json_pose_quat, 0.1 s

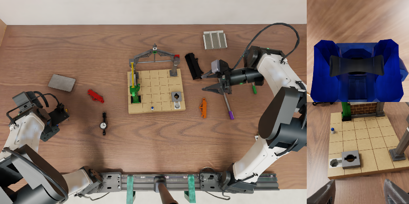R 367 -174 138, 4 86 -51, 100 -7 -4, 50. L 200 469 50, -1 44 -90, -67 -67 -32, 19. Camera 62 32 784, 33 -1 -94, 0 -100 0
{"right": {"position": [0.367, -0.174, 0.138], "rotation": [0.348, -0.642, -0.587, -0.350], "gripper": 0.050}, "left": {"position": [0.200, 0.469, 0.050], "rotation": [0.210, -0.909, 0.350, 0.085], "gripper": 0.019}}

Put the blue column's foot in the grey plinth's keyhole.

{"right": {"position": [0.372, -0.179, 0.144], "rotation": [0.338, -0.639, -0.585, -0.367]}, "left": {"position": [0.198, 0.451, 0.058], "rotation": [0.294, -0.902, 0.312, 0.045], "gripper": 0.000}}
